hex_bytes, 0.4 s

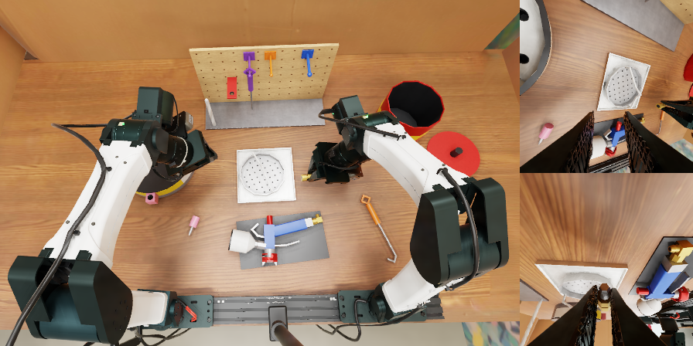R 126 724 249, -44 89 -9, 17 -1 -98, 15. L -132 646 265, 41 89 21, 85 -46 26, 33. Camera 801, -1 94 34, 100 1 0

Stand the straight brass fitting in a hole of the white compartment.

60E84977E7115B3761FFF6229FF8435CC7DE788A68
